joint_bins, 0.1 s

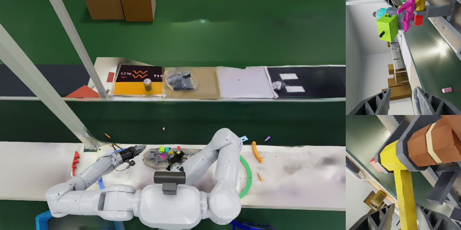R joints -4 -76 -48 -124 -89 -3 82, 348 14 120, 79 23 -56, -57 61 -55, 21. L joints 86 -15 -42 -97 54 -22 40, 374 185 159, 53 -83 -14, 1 17 -99, 28. Camera -124 -32 1317, 53 4 -85, 3 -100 -2

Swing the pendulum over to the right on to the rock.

127 135 129 125 124 137 127 61 128 128 128 128 128 128 128 83
